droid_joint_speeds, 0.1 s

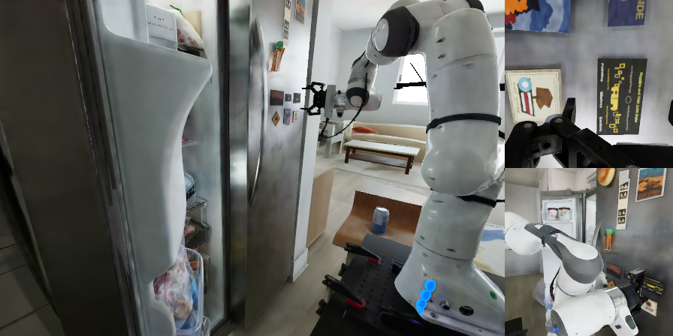R joints -17 17 -38 -107 115 113 -33, 603 -474 1219, 100 6 -1, 1 -3 100, 88. Camera 79 651 1241, 55 -78 -30, -81 -59 3

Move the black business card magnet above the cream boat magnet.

[-0.11, -0.34, -0.15, -0.38, -0.29, -0.19, -0.07, 0.00]
